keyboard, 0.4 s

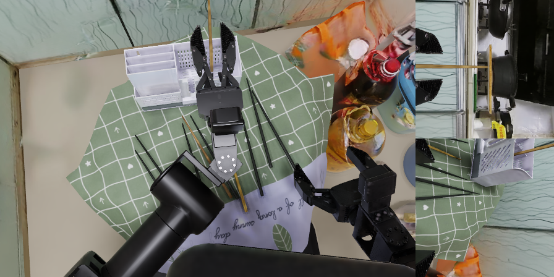R 232 753 132, -27 58 77, 95 2 32, 82. L 5 602 330, -11 -13 99, 99 -2 11, 4. Camera 908, 0 98 21, 100 0 0

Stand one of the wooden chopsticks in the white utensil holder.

L> f59 s7 x4
